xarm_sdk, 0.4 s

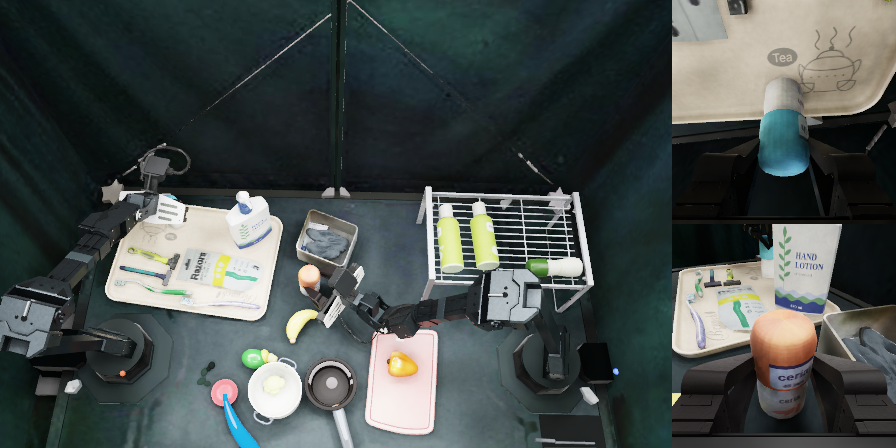R 168 56 57, 51 83 -22, 85 -52 2, 37. L 329 396 81, 52 -11 -85, 20 98 0, 37. Camera -297 3 1304, 44 0 -90, 3 -100 1
right.set_servo_cartesian([168.4, 55.6, 57.0, 175.4, -77.4, 62.8])
right.set_gripper_position(573)
left.set_servo_cartesian([329.3, 396.5, 81.4, -179.7, 32.0, 168.4])
left.set_gripper_position(572)

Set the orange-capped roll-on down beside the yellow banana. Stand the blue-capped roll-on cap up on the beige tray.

right.set_servo_cartesian([157.4, 60.9, 59.7, 177.2, -78.0, 62.2])
right.set_gripper_position(418)
left.set_servo_cartesian([329.3, 396.5, 81.5, -179.7, 31.9, 168.5])
left.set_gripper_position(415)
